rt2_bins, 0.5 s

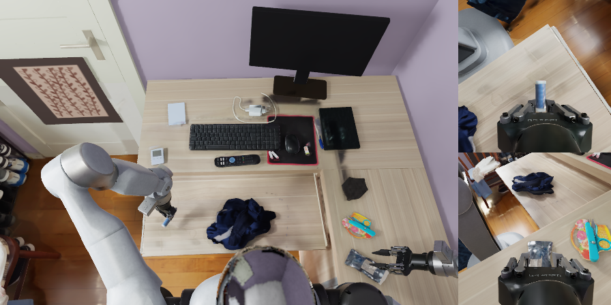R 156 -445 150, 20 68 -70, 85 -48 -22, 42. L 353 285 54, -13 3 -99, 55 83 -5, 19. Camera -9 42 1314, 46 0 -89, -4 -100 -1

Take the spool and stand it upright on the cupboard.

0 154 165 134 121 123 155 149 132 91 139 117 148 197 226
